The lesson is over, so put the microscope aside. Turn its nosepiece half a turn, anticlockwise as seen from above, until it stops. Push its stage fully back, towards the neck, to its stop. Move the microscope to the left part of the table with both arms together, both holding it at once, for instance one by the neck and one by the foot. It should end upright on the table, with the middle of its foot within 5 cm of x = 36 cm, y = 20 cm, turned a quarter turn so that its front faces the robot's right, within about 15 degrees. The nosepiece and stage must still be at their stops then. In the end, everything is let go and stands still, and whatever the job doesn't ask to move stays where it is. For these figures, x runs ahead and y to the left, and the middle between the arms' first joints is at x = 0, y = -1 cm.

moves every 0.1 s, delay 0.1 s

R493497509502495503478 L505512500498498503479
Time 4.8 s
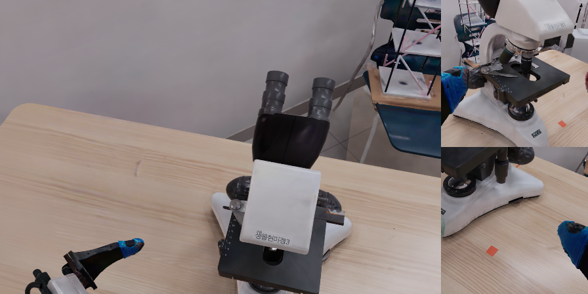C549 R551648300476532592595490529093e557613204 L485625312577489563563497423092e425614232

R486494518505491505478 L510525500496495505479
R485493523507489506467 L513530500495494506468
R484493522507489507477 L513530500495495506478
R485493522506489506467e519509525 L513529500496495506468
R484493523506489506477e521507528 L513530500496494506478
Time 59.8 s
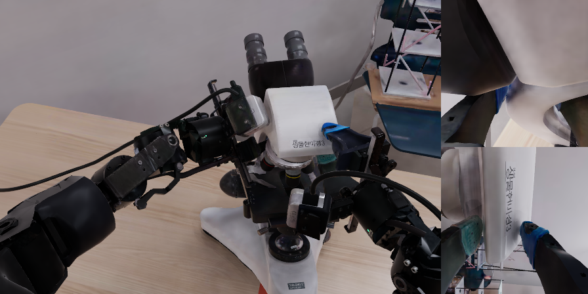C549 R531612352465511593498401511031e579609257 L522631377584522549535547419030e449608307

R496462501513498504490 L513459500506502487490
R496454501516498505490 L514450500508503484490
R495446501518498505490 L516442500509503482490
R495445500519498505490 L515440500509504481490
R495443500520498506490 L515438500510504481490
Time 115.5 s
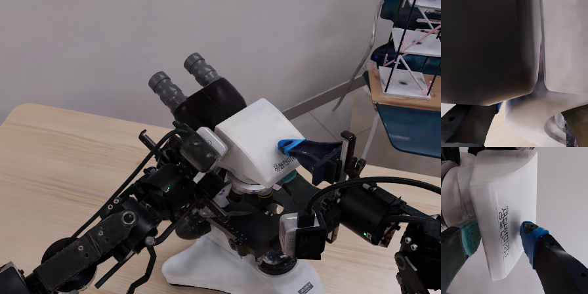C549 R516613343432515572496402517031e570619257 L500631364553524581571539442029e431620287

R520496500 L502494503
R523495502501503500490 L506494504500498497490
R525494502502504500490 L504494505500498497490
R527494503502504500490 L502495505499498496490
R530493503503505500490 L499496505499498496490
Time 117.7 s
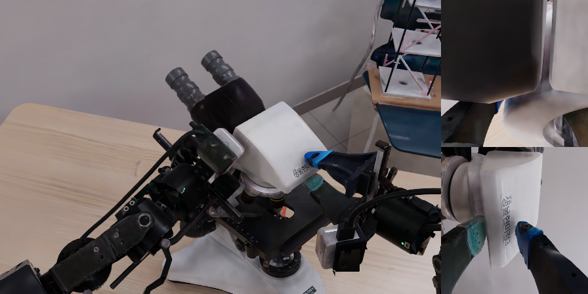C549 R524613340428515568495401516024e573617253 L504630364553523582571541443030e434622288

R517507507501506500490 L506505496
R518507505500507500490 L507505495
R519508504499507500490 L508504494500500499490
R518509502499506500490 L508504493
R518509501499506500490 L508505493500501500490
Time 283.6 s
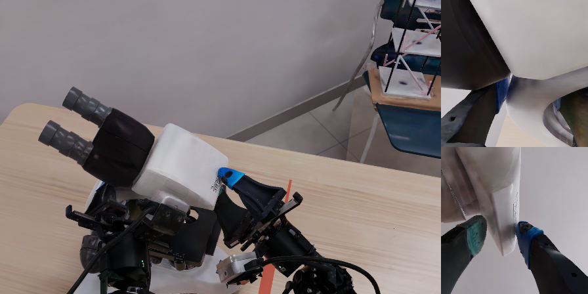C549 R495625346429454554549413491025e546626270 L464632351482499598566574513029e445635253

R498511497495497499490 L498498503
R499511498495498499490 L498498503
R499511498495498499490e502501498 L498499503
R499511498495497499490e502501498 L498498503
R498511498495497499490e502501498 L498498503
R499511498495498499490e502501498 L498499503
R499511498494498499490 L498499503
R499511498494497499490 L498498503
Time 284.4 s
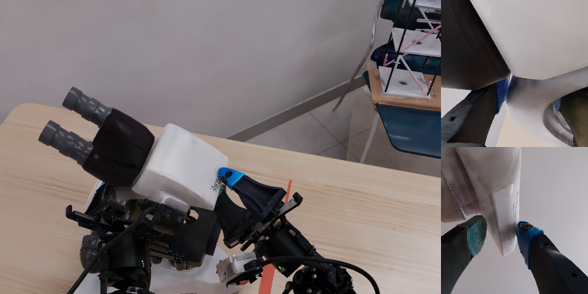C549 R495625346430454554549413490025e546626270 L464632351482499598566574513029e445635253

R498511498495497499490 L498498503
R499511498495497499490 L498498503
R499511498494497499490 L498498503
R499511498494497499490 L498499503
R499511498494497499490 L498499503
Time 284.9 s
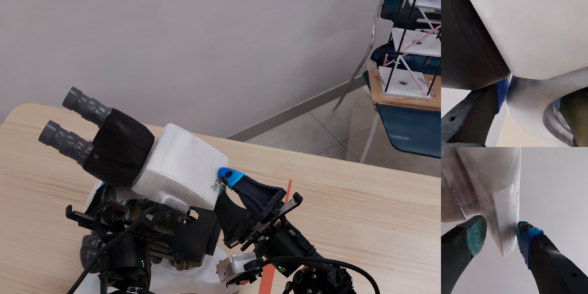C549 R495625346429454554549413490025e546626270 L464632351482499598566574513029e445635253

R499511498494497499490 L498498503
R499511498494497499490 L498498503
R499511498494497499490 L498499503
R499511498494497499490 L498498503
R499510498495498499490 L498498503
R499510498496499499490 L498499503
R498510498497499499490 L498499502
R498510498497499499490 L498498502
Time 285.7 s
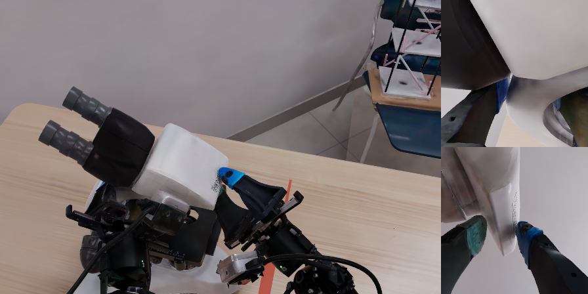C549 R495625346429455554549413492024e547626270 L464632351483499598566574512029e445635253

R499510498497499499490 L498499503
R500514498496500497514 L498500501499501500514
R501519498495501496510 L498501500497501499505
R501519496495500496517 L497503501496502497505
R499521493495498496510 L496505501495502496500
R502523491495498496509 L493507501494502495500
R504526489494498496505 L491507500494501495500
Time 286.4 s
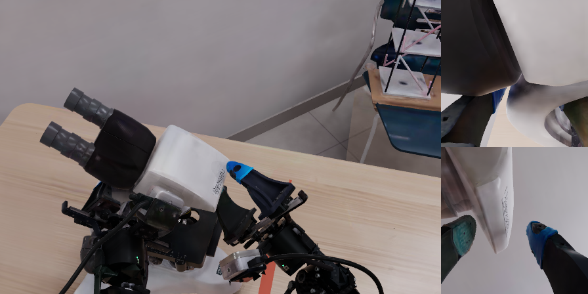C549 R497624346431453555550414490044e547626269 L464633352487506599572569505034e444634253

R506528487494497495506 L489508499494500496508
R505526486495497496500 L488510499494499496508
R508525482495498496506e504508482 L488510498496499499508
R510526478494497496505e506509477 L488508497
R513525474494497496505 L488507496
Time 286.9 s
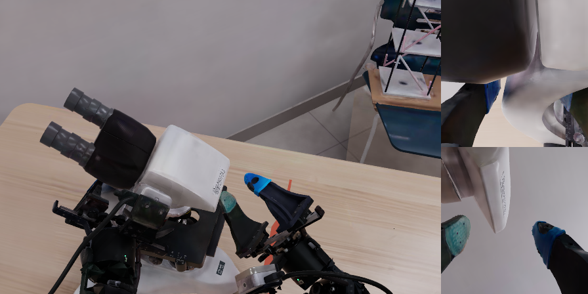C549 R504627341432453556551414490054e551627264 L462635351491512599576565499045e443634252

R513523471494497496500 L490506496
R512522469494497496500 L491503493500495502500
R512522469494496496500 L493501490500494504500
R505520479494496496500 L496502488499493504500
R498519489494497496500e496505488 L496502487499493504500
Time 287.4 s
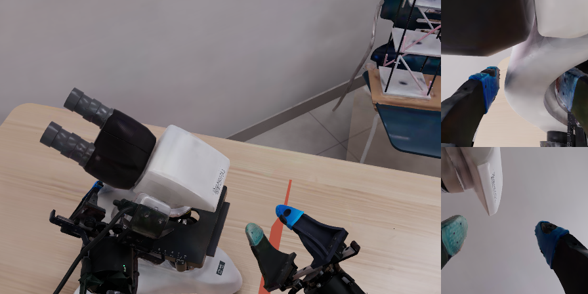C549 R513630331431454556549413490056e556629255 L461636347486512598573568502045e443633248

R494517494494497497500e491506492 L497501484499494503500
R494518494494497498500 L498502481499494503500
R494519494494497497500 L498501479499495502500
R493519494493497497500 L499502479499497501500
R493519494493497496500 L498502482
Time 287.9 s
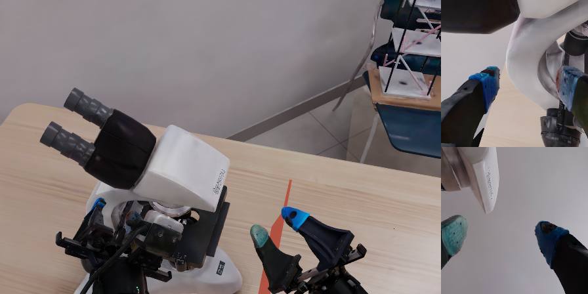C549 R513629331431453556550414489056e555630253 L463634339480511597570571507045e445633243

R494520494493497496500 L496503489
R494519494494497497500 L495502491
R494520494494497497500e493504495 L495501491
R494520494493497496500e492504494 L496502490
R494520494493497497500 L496502491
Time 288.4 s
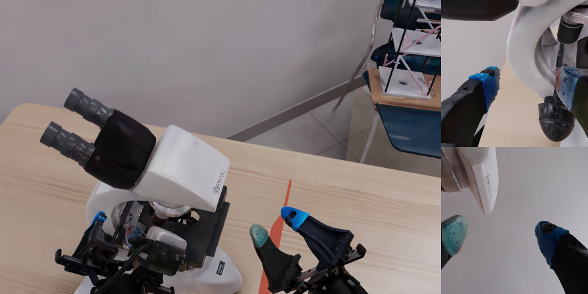C549 R513629331431453556550414489056e554630253 L464634334480511597571571507045e445631238

R494520494493497497500 L496503491e494496496
R493519494494496497500 L496502491e494496496
R494519494494497497500 L496502492
R494519495493497497500 L495502495
R494519495493497497500 L495502498
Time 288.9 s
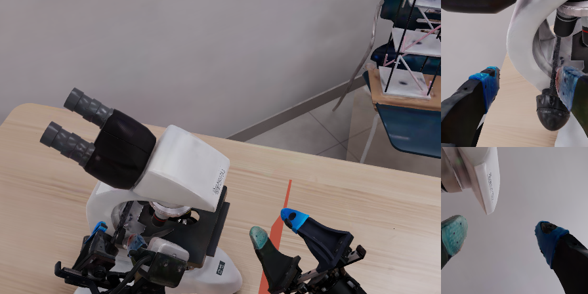C549 R513629330431453555550414489056e553631252 L465634331479512597571570506045e444630236

R494519495493497496500 L494502499
R494520495493497496500 L494502499
R493519494494497497500 L495502499
R493520494494497497500 L495502500
R494520495493497496500 L494503500
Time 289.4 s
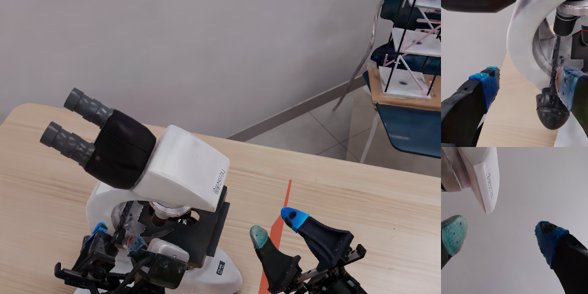C549 R513628331431453556550414489056e553631252 L465634331479512597571570507045e444629236

R494520494493497496500 L494503499
R494519494494496497500 L494502499
R493520494493496497500 L494502500
R494520495493497496500 L495503500
R494520495493497496500 L494502500
R494520495493497497500 L494503499
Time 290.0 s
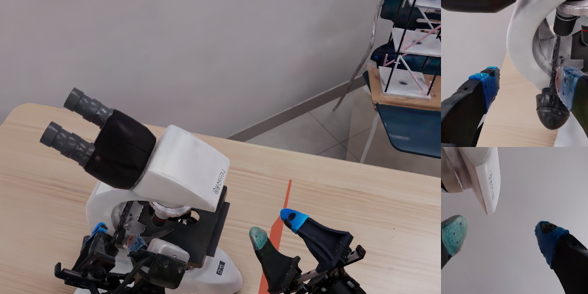C549 R513629330431453555550414489056e553631252 L465634331479512597571570507045e444629236

R500500500500500500500 L500500500500500500500
L500500500
R497507498497499499500 L498501500
R493517496494497497500 L496502500
R493518496494497497500 L495502500
R493518496494497497500 L495502500
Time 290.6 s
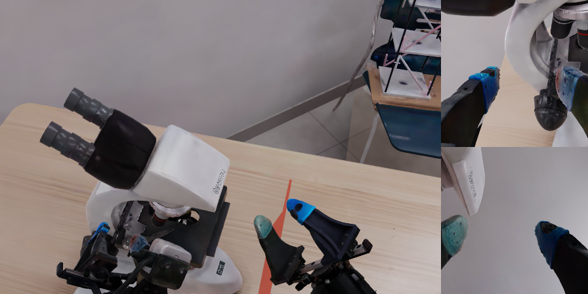C549 R514624332433449554551416484056e553631253 L466634331480512597572570506045e444630236

R493519496494497497500 L495502500
R493519496494497497500 L495502500
R494519496493497497500 L495502500
R494519495493497497500 L495502500
R494519495494497497500 L495502500
R494519496494497497500 L497506503500499501482
R494519496493497497500 L500510507500499501482
R494519496493497497500 L502512509499499501474
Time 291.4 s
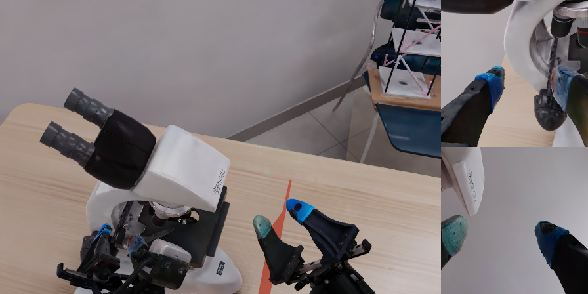C549 R514624332434449554552416484056e553631253 L466636332480512597571570506029e444630237

R494519496494497497500 L502511509500499500483
R494519495494497497500 L501507506500500499491
R494519496493497497500 L500506506500500500494
R494519496493497497500 L500505506500499500495
R494519496494497496500 L500506506
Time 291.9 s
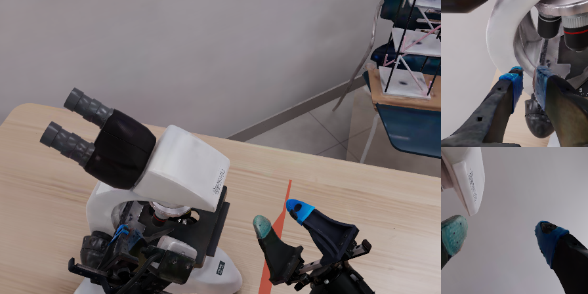C549 R514624332434449554552416484056e553631253 L467639335480512597571570506005e446632240

R494519495494497496500 L500504504
R494519495493497497500 L500503504500499500494
R494519496493497497500 L500504506500499500494
R493518496494497497500 L500505507
R493518496494497497500 L499504505
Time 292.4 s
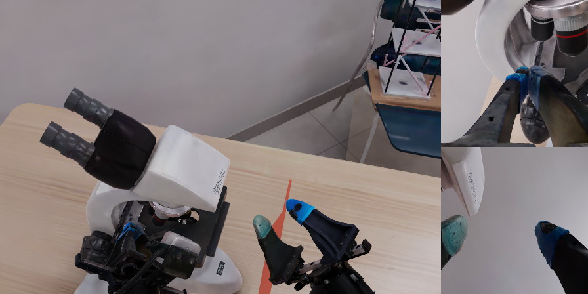C549 R514624332434449554552416484056e553631253 L468641337480512597571570506000e447633242

R494519495494497496500 L499502502
R494519495493497496500
R494519496493497497500
R494518496494497497500
R494520496494497496500
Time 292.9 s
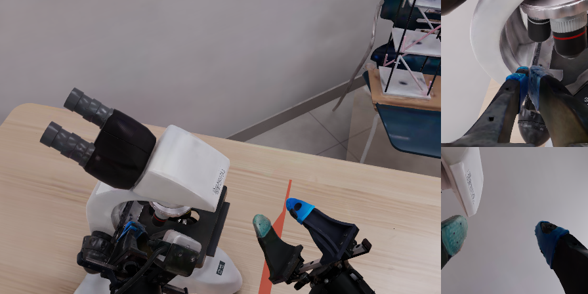C549 R514624332434449554552416484056e553631253 L468642338479512597571570506000e447633244

R494520496493497496500
R494520495493497497500
R494519495494497497500
R494520496494497496500
R494519496493497496500
R494520496493497497500
R494519495494497497500
R494519495494497496500
R494520495493497496500
R494519496493497497500
R494519496494497497500
R493519496494497497500 L500500506501501500500
R494519496493497497500 L500500512
R494519495493497496500 L500500515500501500500
R494519495494497496500 L501500515500502500500
R494519496494497497500 L503500509
R494520496493497497500 L504500503
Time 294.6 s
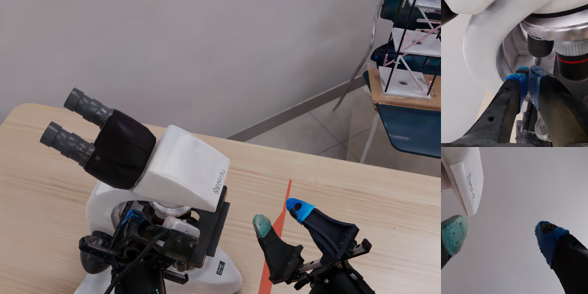C549 R514624332434448554552416484056e553631253 L468642344481511598572569506000e448635247

R494520496493497496500 L506501499
R494519496493497496500 L508501498
R493519495494497497500 L509502497
R493519495494497497500 L510503497
R494520496493497497500 L512503497
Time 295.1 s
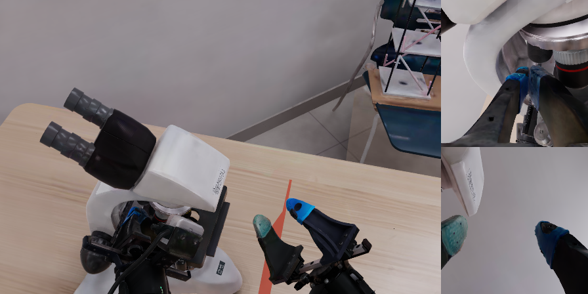C549 R514624332434448554552416484056e553631253 L469641343479510597571570508000e449635248

R494519496493497497500 L513503497
R494519496494497496500 L512503498499503500500
R494519495494497496500 L511503499499504500500
R494520495493497497500 L506503498498504500500
R494519496493497497500 L501503497498504500500
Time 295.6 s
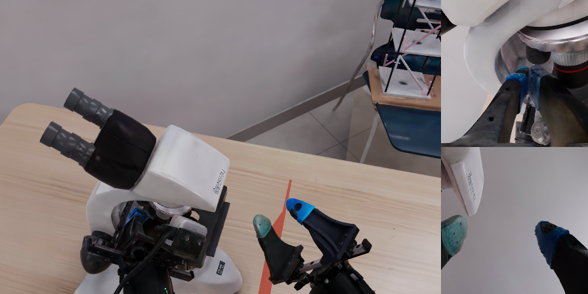C549 R514624332434448554552416484056e553631253 L469641343478510597571569510000e450635247

R494519496494497496500 L497501496499504500500
R494519496494497496500 L492501494
R494520496493497497500 L493498489
R494520495493497497500 L496495485
R494520495493497496500 L498494483499500500514
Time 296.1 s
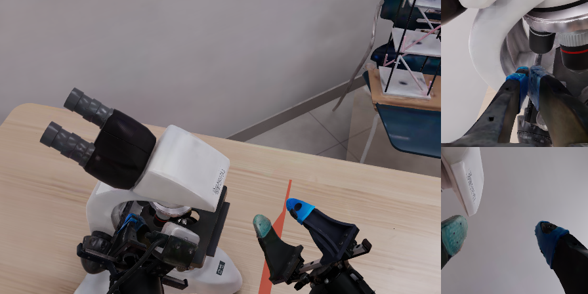C549 R514624332434448554552416484056e553631253 L468640339481511598572569506000e447633244

R494519496494497496500 L499493483499500500509
R493519496494497497500 L500496489499501500505
R494519496493497497500 L500495490499501500517
R494520495493497496500 L498491489500501501518
R494519495494497496500 L498489487499501501529
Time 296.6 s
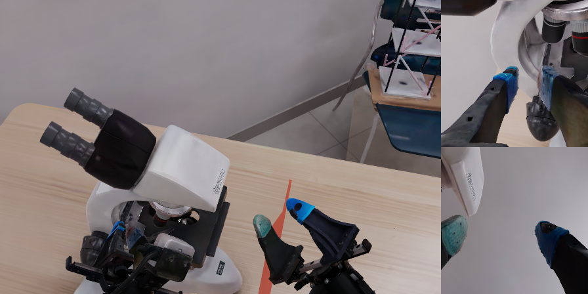C549 R514624332434448554552416484056e553631253 L466636334481510598572569507025e445631239

R493519496494497497500 L497489487499501500521
R494519496493497497500 L499493492500501500511
R494519495493497497500 L500499496
R494519495494497496500 L501501498
R493519496494497496500 L501501499
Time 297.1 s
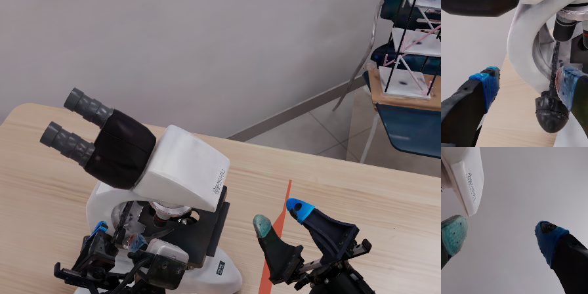C549 R514624332434448554552416483056e553631253 L466633331481510598572569507045e443629236

R493519496494497497500
R494519496493497497500
R494519496493497497500
R494519495494497496500
R494520495494497496500
R494520496493497497500
R494519496493497497500
R494519496494497496500
R493519496494497496500
